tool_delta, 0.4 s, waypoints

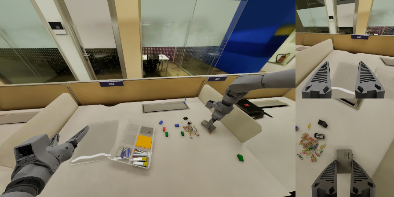R 511 599 403, 0 100 -1, 85 1 53, 58. L -385 397 228, -33 39 86, 93 0 36, 119. Base. Camera 631, 0 62 78, 100 0 0

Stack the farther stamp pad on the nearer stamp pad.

R519461449499500488489 L500500500500500500500 B500500500
